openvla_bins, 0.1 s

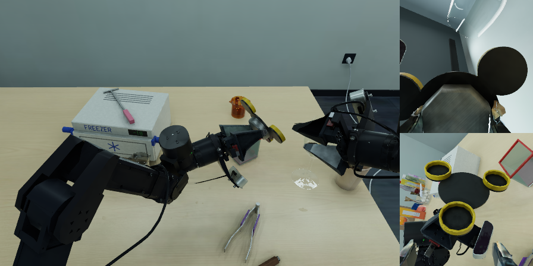R 202 10 531, -66 -16 73, 55 56 62, 65. L 124 -4 623, 93 -36 9, -16 -19 97, 54. Camera 605, 0 -76 -65

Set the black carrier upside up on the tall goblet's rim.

128 128 128 128 128 128 188 130 126 127 137 129 128 37
